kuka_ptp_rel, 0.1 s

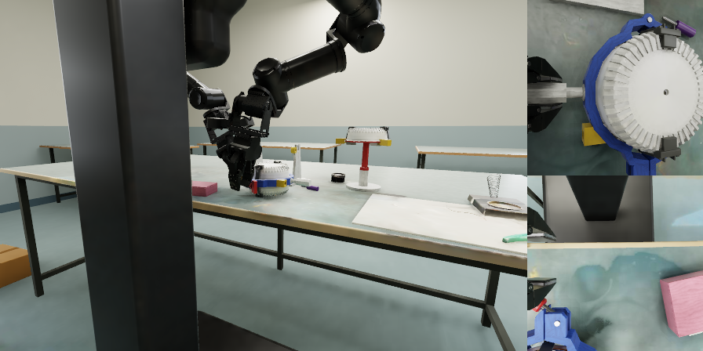R joints 110 -154 -51 -130 -88 46 -43, 116 -59 59, 1 19 -98, 100 -3 0, 39. L joints 105 140 55 -111 52 30 -6, 294 63 50, -1 -43 -90, -100 3 0, 21. Camera -479 -451 212, 87 47 -18, 47 -88 0

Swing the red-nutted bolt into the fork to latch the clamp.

R: PTP_REL {A1 -0.70, A2 0.97, A3 0.45, A4 -0.25, A5 1.10, A6 -0.05, A7 1.30}
R: GRIP(40.3)
L: GRIP(0.0)
